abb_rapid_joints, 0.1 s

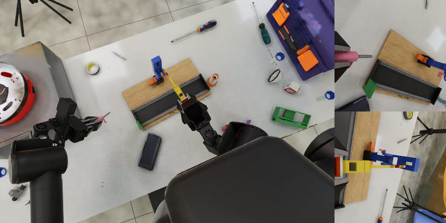R joints 29 -13 35 -149 1 61 -31, 296 -75 205, 81 5 -59, 20 -96 19, 34. L joints 8 43 1 -119 -3 52 -72, 349 270 157, 15 -58 -80, -84 -51 21, 16. Camera 158 49 893, 18 -7 -98, -36 -93 0
T_ROB_R: MoveAbsJ [29.1,-13.2,34.8,-148.8,1.2,60.9,-30.5], vmax, fine, tool0;
T_ROB_R: g_MoveTo 33.7;
T_ROB_L: MoveAbsJ [8.3,42.8,0.9,-119.0,-3.4,51.8,-71.8], vmax, fine, tool0;
T_ROB_L: g_MoveTo 15.9;

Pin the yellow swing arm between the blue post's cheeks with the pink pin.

T_ROB_R: MoveAbsJ [29.7,-6.7,30.5,-141.4,-4.2,55.1,-27.0], vmax, fine, tool0;
T_ROB_R: g_MoveTo 0.0;
T_ROB_L: MoveAbsJ [-6.0,38.3,-9.2,-107.6,0.9,53.2,-78.1], vmax, fine, tool0;
T_ROB_L: g_MoveTo 0.0;
